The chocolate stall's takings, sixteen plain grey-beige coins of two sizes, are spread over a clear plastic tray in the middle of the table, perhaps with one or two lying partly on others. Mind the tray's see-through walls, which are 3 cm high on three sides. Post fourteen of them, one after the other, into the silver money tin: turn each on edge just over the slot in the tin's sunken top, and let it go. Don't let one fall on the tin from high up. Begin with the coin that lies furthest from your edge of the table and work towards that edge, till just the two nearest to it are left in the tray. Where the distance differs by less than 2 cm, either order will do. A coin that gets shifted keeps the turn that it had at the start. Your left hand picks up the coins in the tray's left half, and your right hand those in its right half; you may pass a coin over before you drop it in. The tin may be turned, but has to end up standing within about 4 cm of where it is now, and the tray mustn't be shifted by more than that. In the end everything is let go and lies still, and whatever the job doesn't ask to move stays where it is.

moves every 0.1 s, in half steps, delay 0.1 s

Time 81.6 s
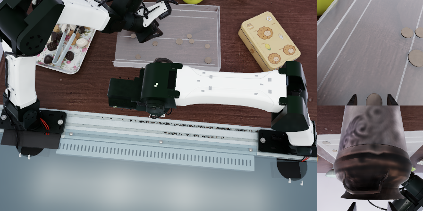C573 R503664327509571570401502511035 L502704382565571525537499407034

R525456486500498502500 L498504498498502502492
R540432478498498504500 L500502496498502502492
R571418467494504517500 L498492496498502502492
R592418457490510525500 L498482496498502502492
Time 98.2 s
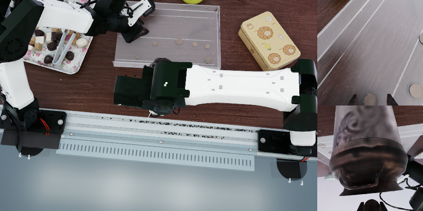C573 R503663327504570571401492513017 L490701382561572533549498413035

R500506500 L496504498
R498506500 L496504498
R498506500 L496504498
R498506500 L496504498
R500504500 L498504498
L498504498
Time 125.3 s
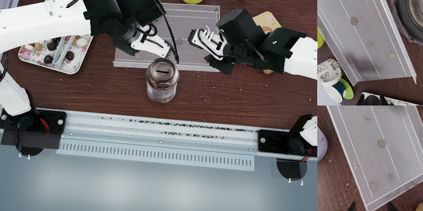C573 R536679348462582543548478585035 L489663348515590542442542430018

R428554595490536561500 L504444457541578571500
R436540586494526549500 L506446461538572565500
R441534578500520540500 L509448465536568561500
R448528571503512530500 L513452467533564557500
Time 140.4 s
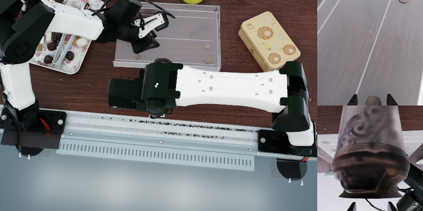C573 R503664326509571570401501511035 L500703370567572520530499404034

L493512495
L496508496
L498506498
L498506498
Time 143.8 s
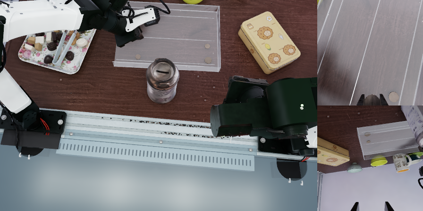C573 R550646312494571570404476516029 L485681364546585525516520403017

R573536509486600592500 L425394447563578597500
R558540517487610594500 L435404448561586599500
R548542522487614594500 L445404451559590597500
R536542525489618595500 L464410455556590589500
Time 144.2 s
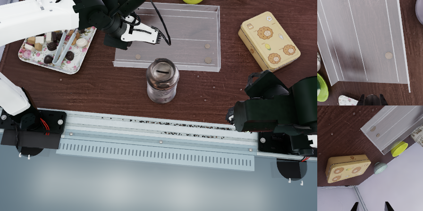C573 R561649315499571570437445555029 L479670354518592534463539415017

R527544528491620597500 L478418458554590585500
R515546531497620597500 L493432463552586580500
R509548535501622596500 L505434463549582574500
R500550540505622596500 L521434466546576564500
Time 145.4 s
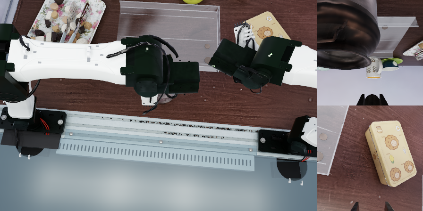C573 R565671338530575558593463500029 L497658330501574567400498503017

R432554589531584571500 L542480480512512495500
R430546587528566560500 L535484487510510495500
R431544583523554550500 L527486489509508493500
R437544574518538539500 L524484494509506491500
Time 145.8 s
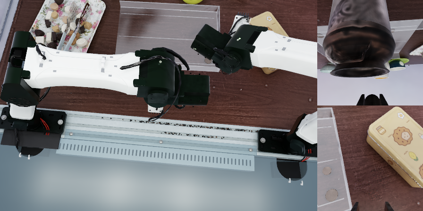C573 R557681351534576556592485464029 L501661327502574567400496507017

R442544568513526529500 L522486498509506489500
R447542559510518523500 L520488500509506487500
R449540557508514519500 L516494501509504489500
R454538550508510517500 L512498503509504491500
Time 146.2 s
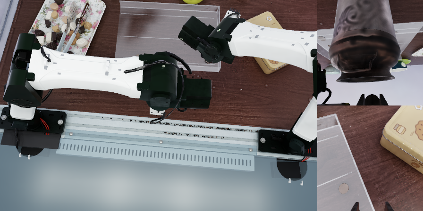C573 R551689359535576555589492455029 L502663326502574567400496508017

R458540544505508516500 L514494503509504489500
R465538535505508514500 L514494503509504489500
R467536533505506514500 L514492501509504489500
R472532527505506514500 L514486503509504489500
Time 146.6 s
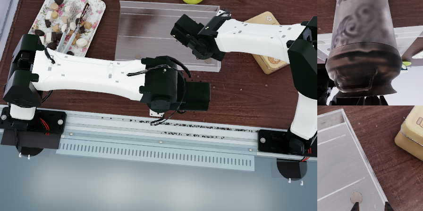C573 R547696364536576554588492453029 L502666326502574567400495508017

R476528522505506514500 L512484503509504489500
R480522518505504514500 L512480503509504489500
R479518516505504514500 L510478503509504489500
R483512514505504514500 L512474503509504489500
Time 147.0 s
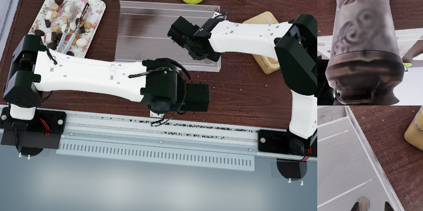C573 R546700366536576555588494452029 L502668326502574568400496508017

R487512509503504512500 L510474501509504489500
R489508507503504510500 L510472501507504491500
R491506507501504510500 L508472501507504491500
R490506505501504510500 L508474501507504491500
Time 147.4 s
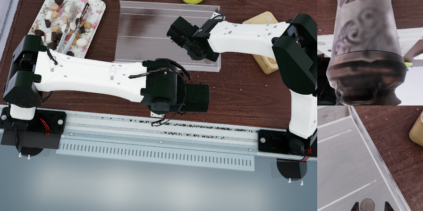C573 R545701366535576555588494452029 L503668326503573569400496509017

R490504505501504510500 L506474501505502491500
R490504505503504510500 L504478502503502492500
R492502505503504510500 L500480502
R494502505501502506500 L498484502
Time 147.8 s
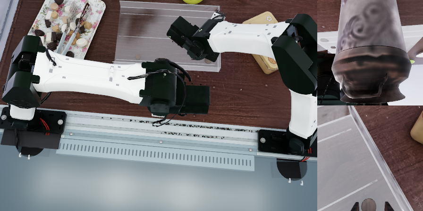C573 R544701367534576555587497451029 L504665326506571570401499510017

L498492500
hold
L498508500
L498508500
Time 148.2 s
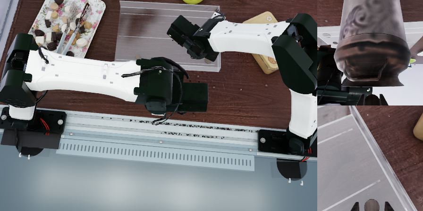C573 R544701367533577555587499450029 L504663326508571570401501510017

L500508500
L500504500
L502504500
L502504500
L502504500
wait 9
R500506500 L500502500500500502518
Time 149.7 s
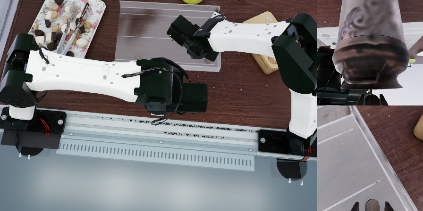C573 R544701367533577555587499450029 L504664326508571570401500510017

R500512498 L500502500500500502518
R502518498 L500502500500500502514
R500520500
R500518500
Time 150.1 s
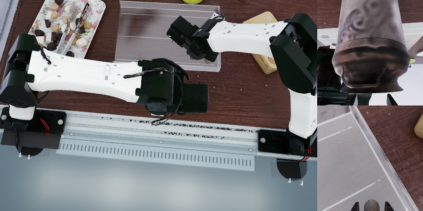C573 R544703367533577554587498450029 L504665326507571570401500510034

R502514498
R504508498
R504506496
R506506495
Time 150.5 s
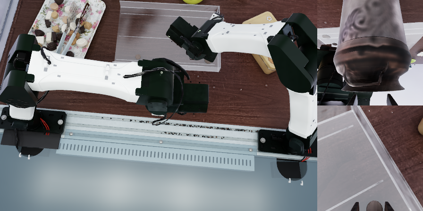C573 R543704368532577555587499450029 L504664326507571570401500510034

R506506495
R506506495
R506506495
R505506493
R506504495
R506502495
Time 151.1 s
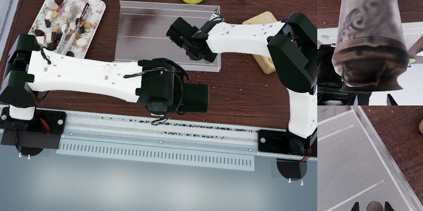C573 R543704368532577555587499450029 L504664326507571570401499510034

R506502495
R505502493
R503502494
R503502494
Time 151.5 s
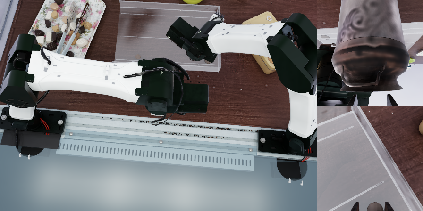C573 R543704368532576556587500450029 L504664326507571570401499510034

R505502493 L502490500500500498495
R505502493 L502480500500500498495
R505502493 L500454500495494494492
R503502494 L498436500491490491492
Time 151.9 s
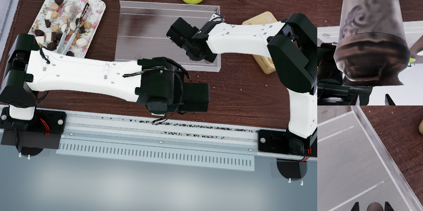C573 R543704368532576556587500450029 L505660326509571570401502510027

R502502496 L494426501472470475492
R502502496 L488430501454452458494
R502502496 L484450501437430446500
R502502496 L482470502424416439500
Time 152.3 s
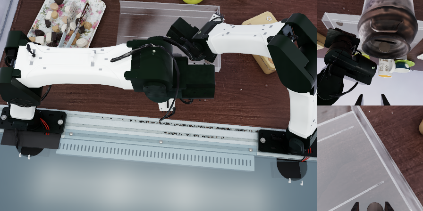C573 R543704368532576556587500450029 L506647327514579560403521494020

R502502496 L485492493418412439500
R502502496 L491504485414410440500
R502502496 L496504480416412440500
R502502496 L500492478418414437500
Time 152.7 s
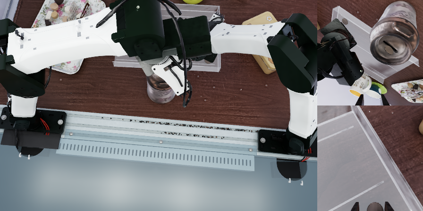C573 R543704368532576556587500450029 L504648329515592536422533447020

R502502496 L504484478422418439500
R504502496 L514480481426422439500
R502502496 L522484482430430442500
R502502496 L527492483435436446500
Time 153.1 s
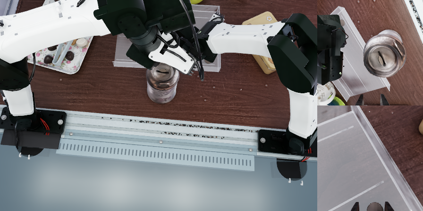C573 R544704368532576556587500450029 L500649328525596513456523413020

L529496485441444451500
L531494487448450455500
L531500491458462460500
L531506493469472465500
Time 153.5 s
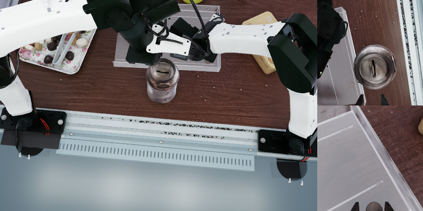C573 R544704368532576556587500450029 L500654327536593499482506402020

L528512493479484472500
L528512495488490475500
L524506498492494477500
L522500500496494478500
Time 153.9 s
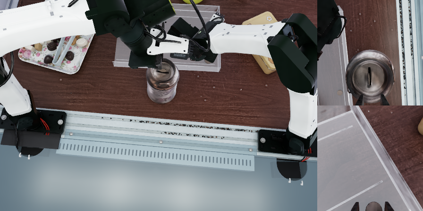C573 R544704368532577556587499450029 L501661326539592495488500401020

L520492500496496478500
L518484500496496480500
L516484501496496480500
L514486501496496482500
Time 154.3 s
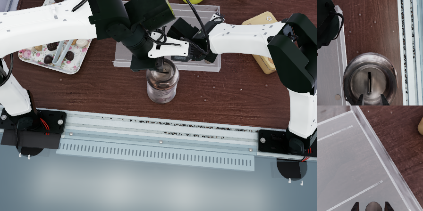C573 R544704368532577556587499450029 L502663326541591495488500401020

L510488499497496484500
L510486499497496484500
L510482499497496484500
L510480499497496484500
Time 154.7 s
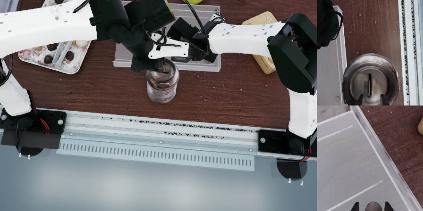C573 R544704368532577556587499450029 L502664326541591495488500401020

L510478499497498484500
L510478499497498484500
L510478499497498484500
L508478499497498486500
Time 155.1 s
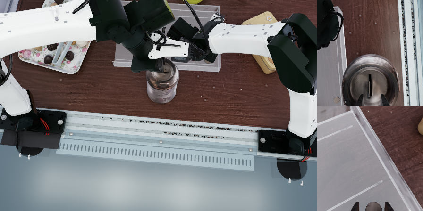C573 R544704368532577556587499450029 L503663326543590495489500401020

L508484499497498490500
L506494499
L504504500
L500506500
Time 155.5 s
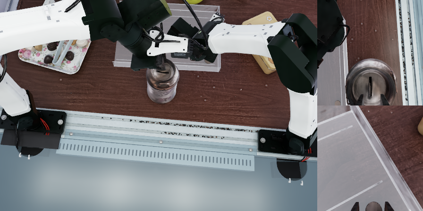C573 R544704368532577556587499450029 L504661326548587494490499401020

L498506500
L498506500
L498506500
L498506500
L498506500
L498506500
L498506500
L498506500
L498506500
L498506500
L498506500
L498506500
L498504500
L498504500
L498504500
L498512504
L495518509
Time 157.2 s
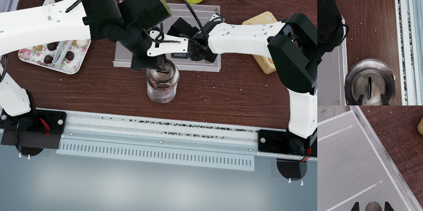C573 R544704368532577556587499450029 L504661326548588494490499401020

L497524506
L501522508
L511514505503500494500
L515510507505502491500
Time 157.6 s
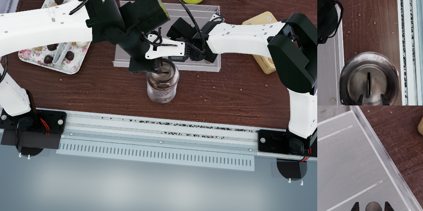C573 R544704368533577556587499450029 L501667326544589493491497400020

L515502507505502489500
L515500507505502489500
L515500507505502491500
L515498507505502491500
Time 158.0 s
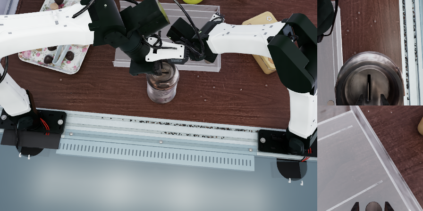C573 R544704368533577556587499450029 L502669326545589493491497400020

L511498505503502492500
L511500505503500494500
L508500503503502494500
L506498503
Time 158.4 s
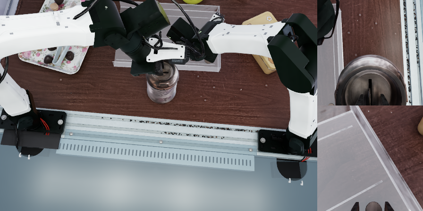C573 R544704368533577556587499450029 L503670326546588493491498400019

L504496504
L504494502
L504494502
L504494502
L504494502
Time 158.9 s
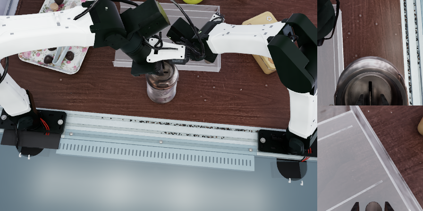C573 R544704368533577556587499450029 L503670327547588494491498400019

L502494502
L502494502
L500494502
L500496502
